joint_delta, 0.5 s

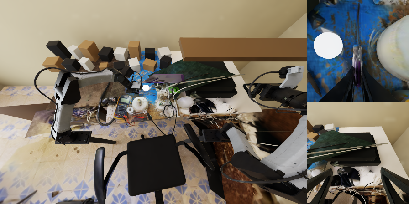R joints -42 39 65 -67 -35 -26, 189 -533 316, 84 1 -54, 1 -100 0, 98. L joints -42 137 106 -40 24 54, 349 86 21, -5 -51 -86, -99 15 -4, 16. Camera -68 -34 657, 45 -2 -89, -1 -100 1

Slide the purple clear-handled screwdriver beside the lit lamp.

L512506507507492512484
